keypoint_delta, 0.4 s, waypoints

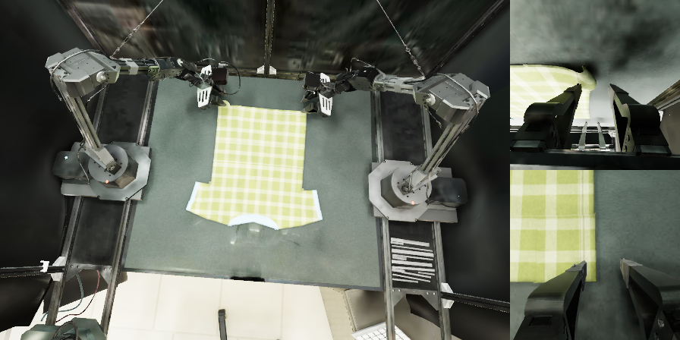R 185 940 521, -62 79 4, 6 0 100, 32. L -108 939 549, 63 78 -5, 6 1 100, 33. Camera 968, 1 96 28, 100 -1 0

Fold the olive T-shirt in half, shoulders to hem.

R501485501500501495500501503 L499487502500500503499499494
